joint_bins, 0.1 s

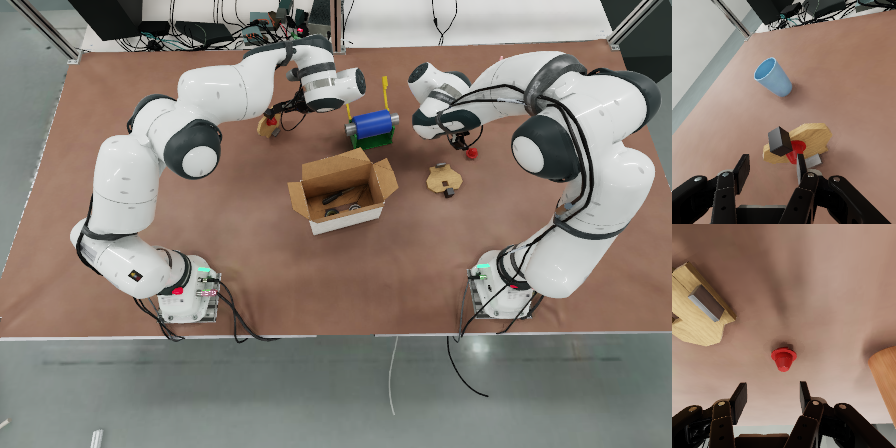R joints 48 24 -23 -121 -24 113 -38, 454 -449 94, -17 -64 -75, 97 -22 -3, 60. L joints -37 46 -16 -77 52 83 -94, 550 213 156, 22 77 -60, 57 -60 -56, 56. Camera -151 9 1051, 30 1 -95, -1 -100 -1

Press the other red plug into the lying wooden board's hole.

127 129 128 127 128 130 129 171 128 128 128 128 128 128 128 160
